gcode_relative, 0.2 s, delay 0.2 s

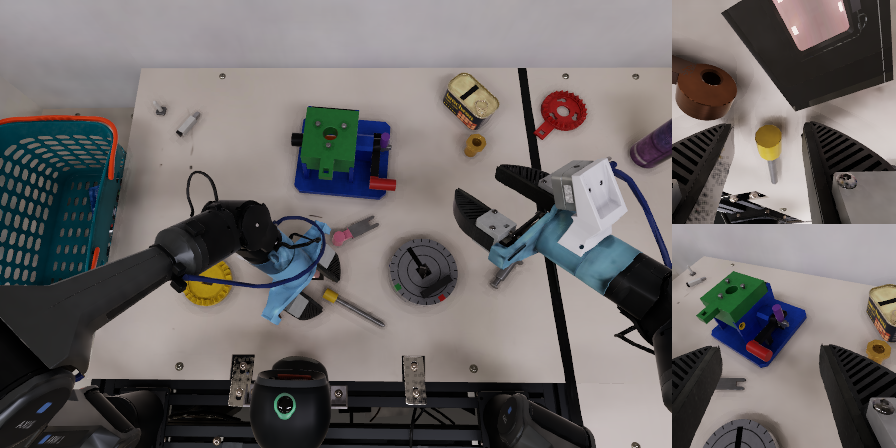R 309 -217 193, 70 55 -44, 52 -83 -20, 68. L 191 1 19, -21 -39 -90, 88 -47 0, 45. Camera 109 -27 685, 29 1 -96, 1 -100 -1

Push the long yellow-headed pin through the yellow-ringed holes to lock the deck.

T1 G91 G1 X0.0 Y0.0 Z0.0 A0.0 B0.0 C0.0 S68.6
T2 G91 G1 X0.0 Y0.0 Z0.0 A0.0 B0.0 C0.0 S1.6
